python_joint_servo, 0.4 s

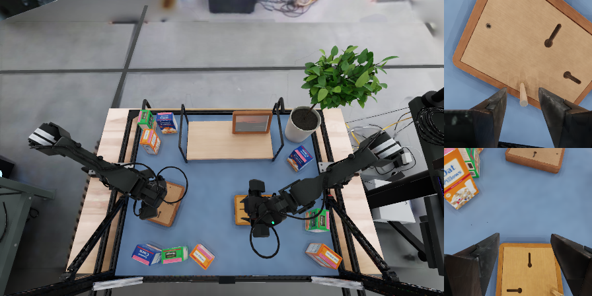R joints 27 94 61 -19 17 20, -145 -64 141, 0 67 -74, 100 1 0, 52. L joints -26 72 36 -51 0 -40, -82 299 55, -2 -5 -100, -97 -23 3, 33. Camera -252 15 920, 41 0 -91, 0 -100 0
right.servo_j([0.464, 1.641, 1.071, -0.333, 0.304, 0.350])
right.gripper.move(0.052)
left.servo_j([-0.455, 1.261, 0.622, -0.893, 0.005, -0.690])
left.gripper.move(0.033)

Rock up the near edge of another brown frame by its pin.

right.gripper.move(0.054)
left.servo_j([-0.458, 1.270, 0.629, -0.900, 0.006, -0.695])
left.gripper.move(0.013)
